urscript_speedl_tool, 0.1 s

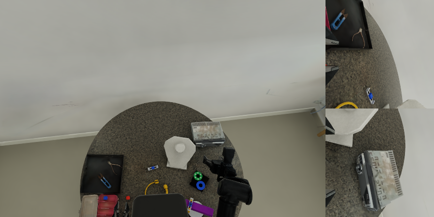R 274 1223 364, -18 71 68, 97 25 0, 82. L -202 1300 135, -1 31 95, 98 21 -6, 34. Camera 1388, 1 88 48, 100 -1 0

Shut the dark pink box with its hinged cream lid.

speedl(in_tool([-0.077, -0.027, -0.043, -0.35, -0.37, 0.44]), a=5) # right
rq_move(91) # right
speedl(in_tool([-0.012, -0.071, -0.076, -0.10, -0.04, 0.67]), a=5) # left
rq_move(161) # left
